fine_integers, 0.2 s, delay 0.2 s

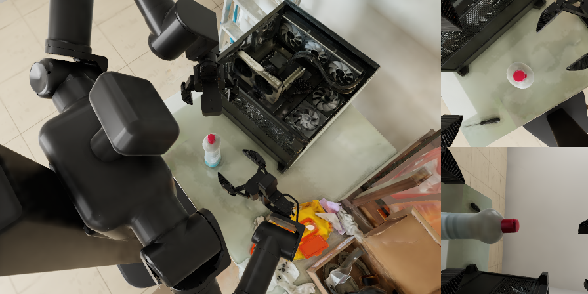R 254 -54 190, -11 97 -21, 99 12 1, 105. L 291 90 343, 0 0 -100, -85 53 0, 105. Camera 55 -274 1170, 20 26 -94, 80 -60 0
25398,-5428,19000,-12631,-14302,-10295,10520,29145,8974,34340,15258,-27434,-41,10520

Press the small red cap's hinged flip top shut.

done
